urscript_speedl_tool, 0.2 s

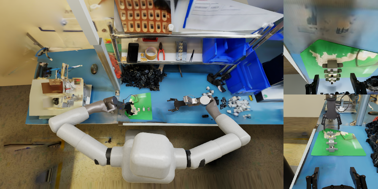R 207 1104 276, -94 35 -5, -6 0 100, 69. L -80 1153 261, 51 86 5, -9 0 100, 69. Camera 1203, -1 95 32, 100 1 0

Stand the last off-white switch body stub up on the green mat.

speedl(in_tool([0.000, 0.000, 0.000, 0.00, 0.00, 0.00]), a=5) # right
rq_move(2) # right
speedl(in_tool([0.093, 0.028, -0.060, -0.23, -0.16, -0.59]), a=5) # left
rq_move(0) # left
